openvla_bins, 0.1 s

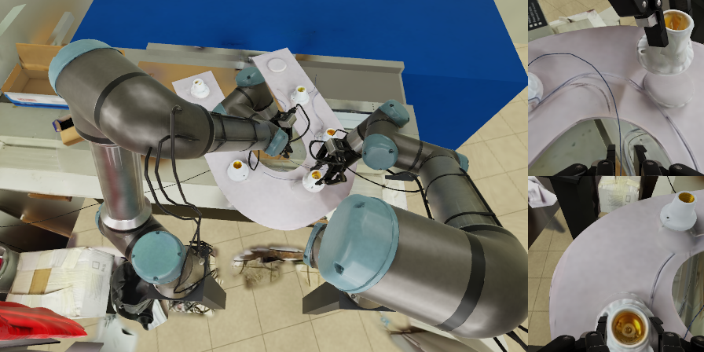R 169 0 949, -50 50 70, -25 -86 44, 44. L 81 -82 1039, 40 64 65, -53 75 -40, 21. Camera 942, 2 -46 -89

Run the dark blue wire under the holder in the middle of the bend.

128 128 128 128 128 128 8 128 129 130 128 128 128 61
